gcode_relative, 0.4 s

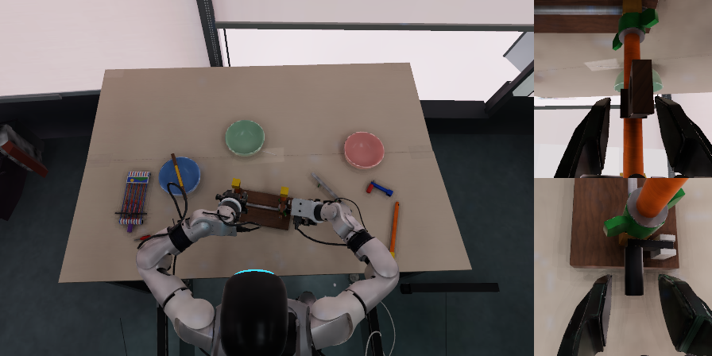R 322 -105 36, 25 58 -78, 97 -19 18, 37. L 351 70 133, 70 -14 -70, 19 98 0, 36. Camera -1 -8 1077, 39 -1 -92, -1 -100 0

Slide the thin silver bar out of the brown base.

T1 G91 G1 X0.1 Y-1.2 Z1.0 A0.1 B0.0 C-0.2 S2.5
T2 G91 G1 X0.0 Y0.0 Z0.0 A0.0 B0.0 C0.0 S37.6
